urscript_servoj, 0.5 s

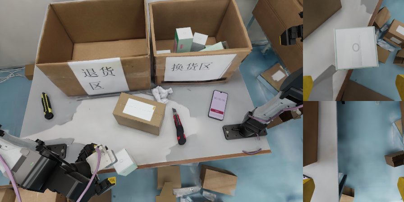R joints -41 91 110 -87 -17 -37, 276 -653 299, 47 -1 -88, -1 -100 1, 94. L joints -120 91 89 -67 -26 -50, -116 137 221, 21 -50 -84, -91 -42 2, 94. Camera -205 -24 865, 44 -3 -90, -11 -99 -2
servoj([-0.7084, 1.5849, 1.9125, -1.5127, -0.2994, -0.6414]) # right
rq_move(0) # right
servoj([-2.0939, 1.5903, 1.5611, -1.1620, -0.4467, -0.8737]) # left
rq_move(0) # left

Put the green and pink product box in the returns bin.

servoj([-2.1309, 1.6567, 1.5886, -1.1932, -0.5146, -0.9619]) # left
